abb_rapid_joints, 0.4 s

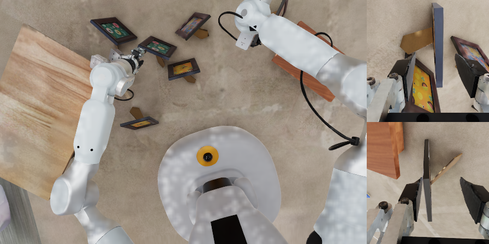R joints 21 62 -92 56 -14 9 -68, 553 -371 223, -3 -43 -90, 67 66 -33, 45. L joints 7 -58 36 -69 -149 12 -58, 591 122 232, 21 -29 -93, 67 -65 36, 46. Camera 467 -19 1162, -20 8 -98, -31 -95 -1
T_ROB_R: MoveAbsJ [21.0,62.1,-91.7,56.0,-13.7,9.1,-68.1], vmax, fine, tool0;
T_ROB_R: g_MoveTo 44.6;
T_ROB_L: MoveAbsJ [6.8,-57.5,36.4,-68.9,-149.5,11.9,-57.9], vmax, fine, tool0;
T_ROB_L: g_MoveTo 46.3;

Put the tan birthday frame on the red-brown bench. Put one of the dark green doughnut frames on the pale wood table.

T_ROB_R: MoveAbsJ [20.6,61.9,-95.6,53.7,-19.8,11.2,-64.3], vmax, fine, tool0;
T_ROB_R: g_MoveTo 45.6;
T_ROB_L: MoveAbsJ [7.1,-58.8,35.2,-65.5,-149.8,13.7,-56.5], vmax, fine, tool0;
T_ROB_L: g_MoveTo 45.7;
